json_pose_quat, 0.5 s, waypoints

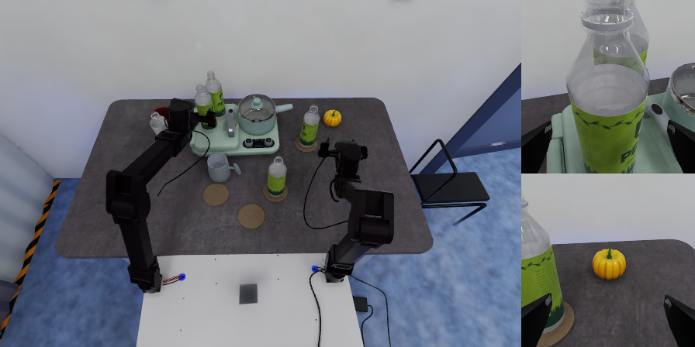R 440 -381 167, 96 -17 -23, -18 -98 0, 87. L 573 141 225, 91 -26 -33, -27 -96 1, 87. Camera -198 -42 977, 53 -3 -85, -5 -100 0
{"right": {"position": [0.440, -0.381, 0.167], "rotation": [0.055, 0.780, -0.069, 0.619], "gripper": 0.087}, "left": {"position": [0.573, 0.141, 0.225], "rotation": [0.083, 0.810, -0.108, 0.571], "gripper": 0.087}}

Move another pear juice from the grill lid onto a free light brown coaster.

{"right": {"rotation": [0.056, 0.781, -0.069, 0.619], "gripper": 0.088}, "left": {"position": [0.605, 0.134, 0.225], "rotation": [0.084, 0.808, -0.104, 0.573]}}
